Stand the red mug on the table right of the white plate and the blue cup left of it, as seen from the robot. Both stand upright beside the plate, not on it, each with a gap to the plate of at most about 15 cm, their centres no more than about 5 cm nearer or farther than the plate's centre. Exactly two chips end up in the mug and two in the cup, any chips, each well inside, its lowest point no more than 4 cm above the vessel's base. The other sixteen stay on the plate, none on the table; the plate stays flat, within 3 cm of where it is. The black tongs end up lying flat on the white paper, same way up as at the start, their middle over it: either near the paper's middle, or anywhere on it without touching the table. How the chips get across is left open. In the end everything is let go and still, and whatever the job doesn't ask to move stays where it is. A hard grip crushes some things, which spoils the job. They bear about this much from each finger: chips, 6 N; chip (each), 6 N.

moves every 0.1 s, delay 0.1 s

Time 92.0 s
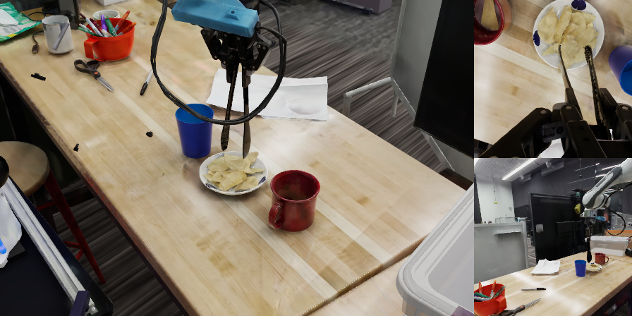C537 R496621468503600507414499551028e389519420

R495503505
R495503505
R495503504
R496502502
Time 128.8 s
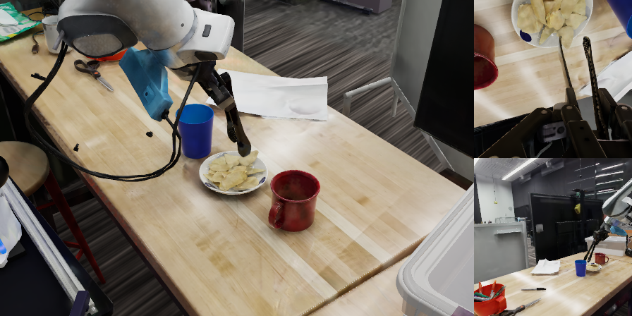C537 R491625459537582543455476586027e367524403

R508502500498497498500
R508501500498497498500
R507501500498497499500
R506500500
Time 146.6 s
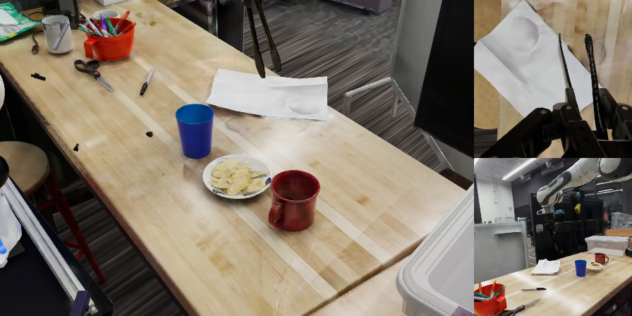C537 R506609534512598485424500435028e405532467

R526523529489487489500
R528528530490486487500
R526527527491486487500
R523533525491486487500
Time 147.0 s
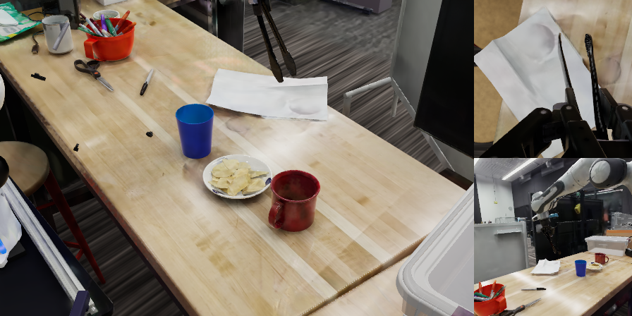C537 R511617540522595478432498426028e408537475

R520536524492485487500
R517534521493486488500
R513539517495490491500
R509542513497494494500
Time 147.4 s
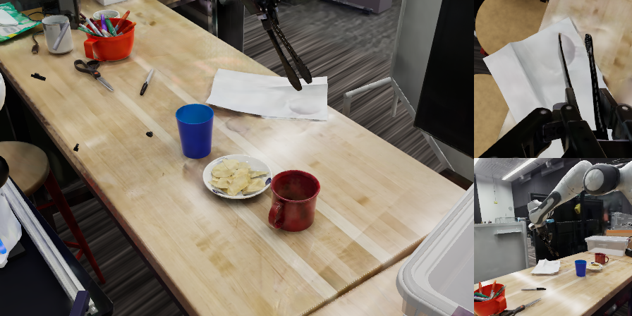C537 R517628544534590474442498418028e409543481

R507534510499496495500
R506531508500498496500
R505529507501499496500
R504525506501499496500
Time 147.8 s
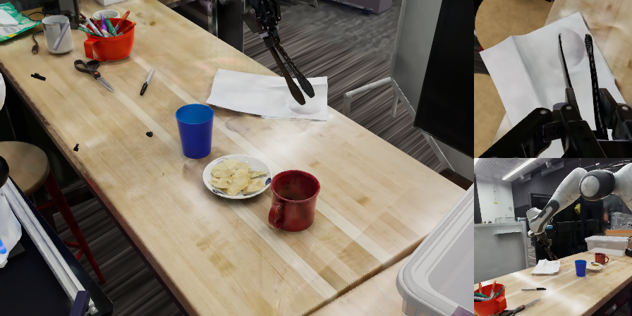C537 R518639546536589473446497416028e410546485

R503523506501500496500
R496521510501500496500
R491519514502501496500
R484522518502501496500
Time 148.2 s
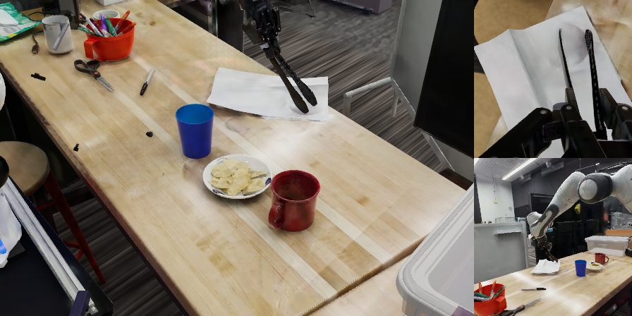C537 R518645546536589473446496416028e411549486

R479526520502501496500
R477531521501501496500
R477535521501501496500
R480536520501501496500
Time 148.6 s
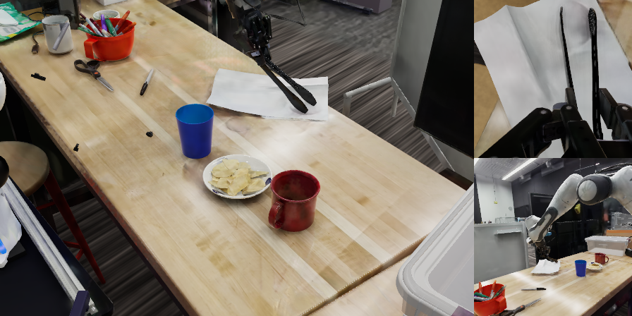C537 R512652550536590474446497416028e410550488

R484534517501501495500
R489527514501501495500
R492522511501501495500
R494519510502501496500
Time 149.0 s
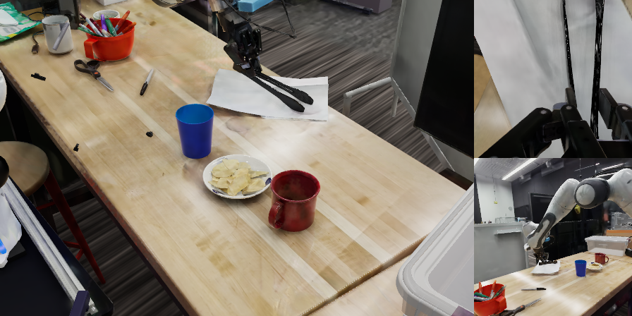C537 R507662553536589473446496416028e409554491

R495516510502501496500
R495515509502500496500
R496512509502500496500
R496511508501501496500
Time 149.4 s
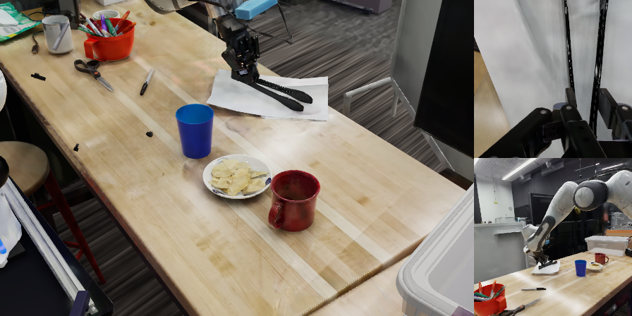C537 R506666554536589473446497416028e409555493

R497511508501501496500
R497511509501501496500
R497512509502501496500
R498511509502501496500
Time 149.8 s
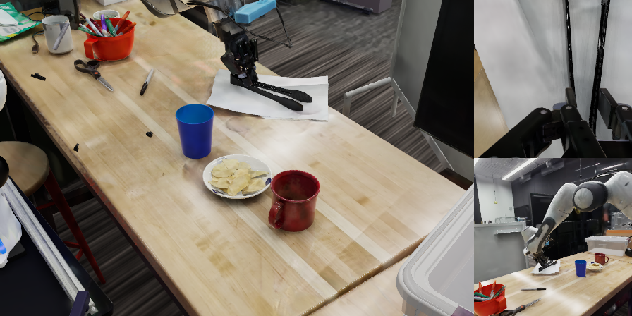C537 R505668554536589473446496416028e409556493

R498511509502501496500
R498511509502500496500
R498511509502500496500
R497511509502500496500
R497510509502500496500
R497510509502501496500
R497510509502501496500
R497510507501501497500
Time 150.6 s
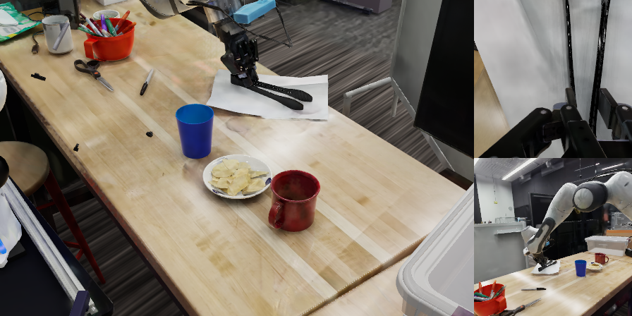C537 R506668554537589473446498416028e409556493

R496509506
R497509506501500499517
R497509506501500499517
R497508505501500499514
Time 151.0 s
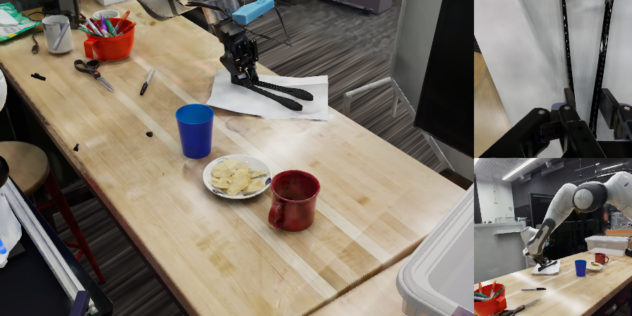C537 R505669555539588474446499416035e409557494

R498502502500501499506
R501495500
R503491499
R503491499
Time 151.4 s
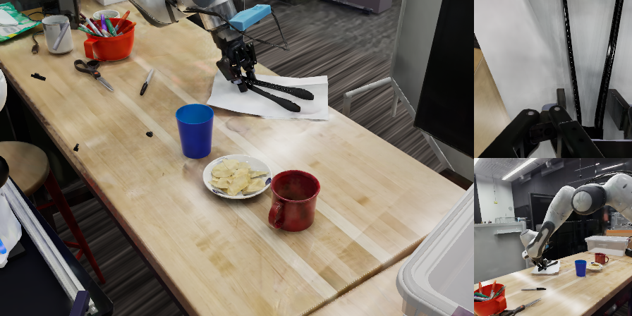C537 R504673556539588474446499416045e409559495

R502492499
R501493498
R499495498
R498497497
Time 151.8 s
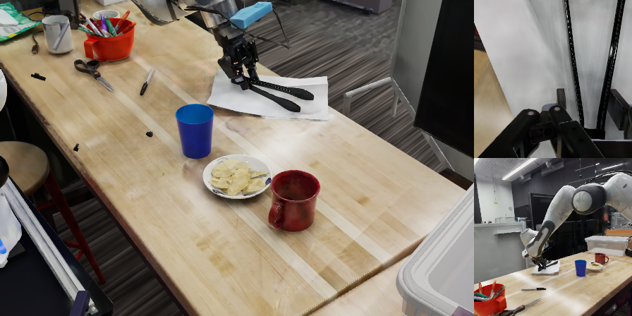C537 R505671557540588475446500416045e409558495

R497499497
R497500497
R498480497
R500460497
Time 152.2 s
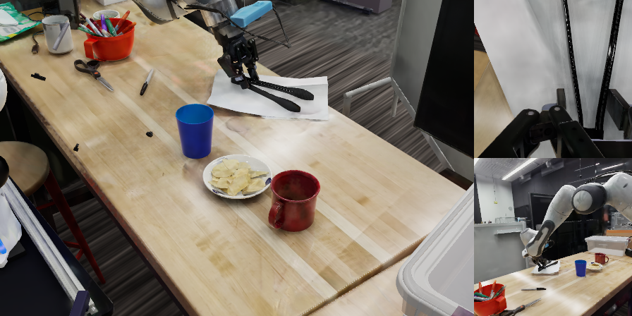C537 R505671556539588474445500416045e409557494

R504441496
R507430494
R511428492
R514431490500497501500
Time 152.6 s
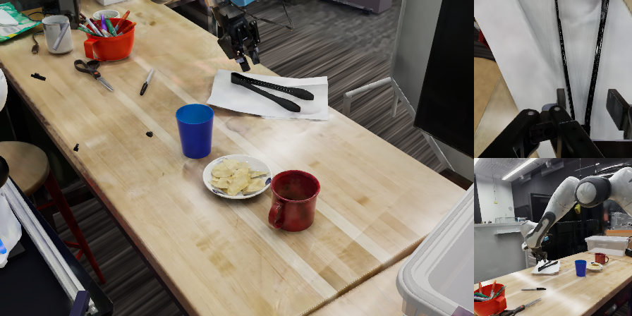C537 R506655556539588473443500418045e407552491

R511454493500497501500
R507477495499497501500
R505495498499497501500
R504504500498497501500
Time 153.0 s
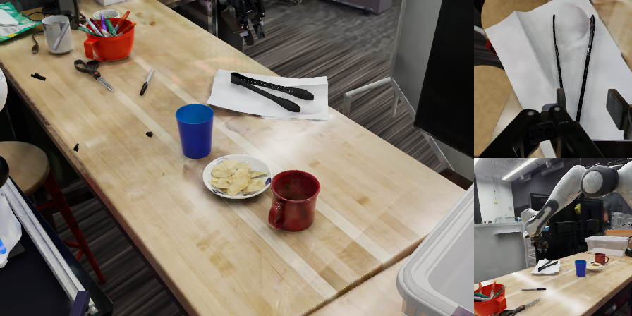C537 R508639553539588474443501418045e406545486

R504506500498497501500
R504506501499497501500
R504505501
R504504502
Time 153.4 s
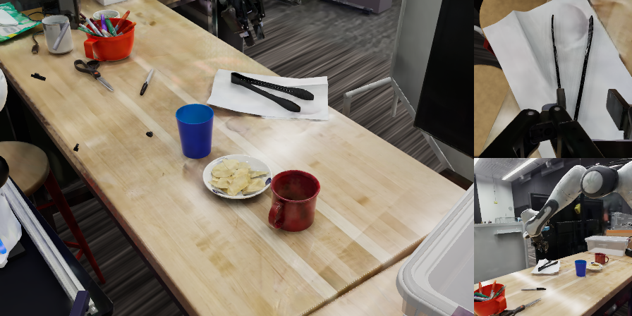C537 R508640553539588474444500417045e406545486

R504502503
R503500504
R503499505
R503499505
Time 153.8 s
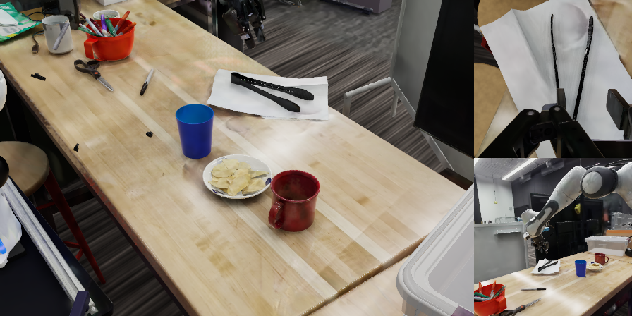C537 R509641552538589474445499416045e407545485

R502500504
R502501502
hold
hold
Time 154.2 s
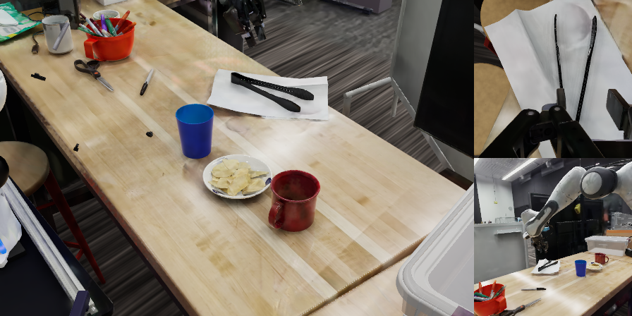C537 R509641553539589474446499416045e407546486

hold
hold
hold
hold
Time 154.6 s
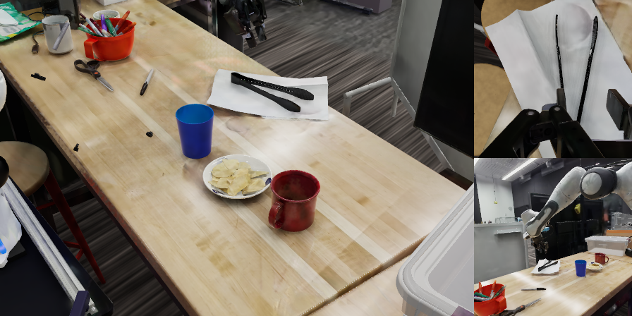C537 R509641553539589474446500416045e407546486

hold
hold
hold
hold
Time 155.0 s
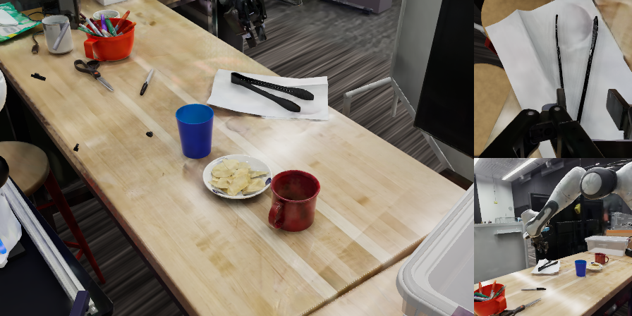C537 R509641553539589474446500416045e407546486

hold
hold
hold
hold
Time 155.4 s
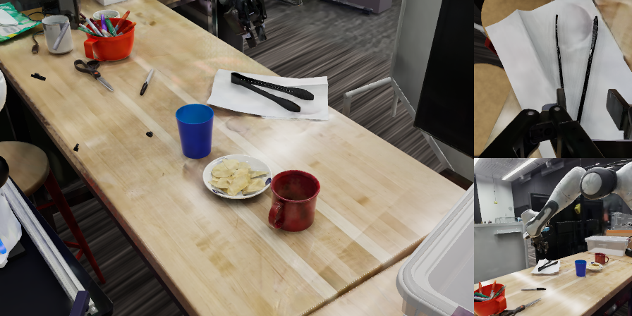C537 R509641553539589474446500416045e407546486

hold
hold
hold
hold
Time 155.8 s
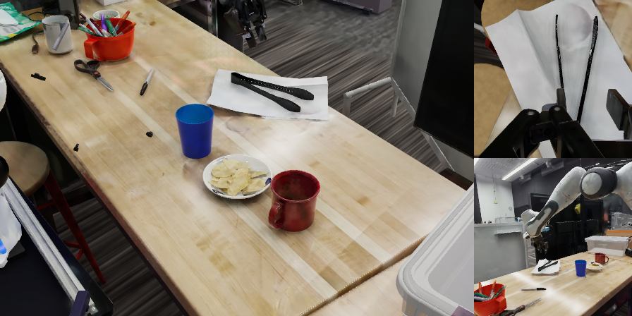C537 R509641553539589474446500416045e407546486

done
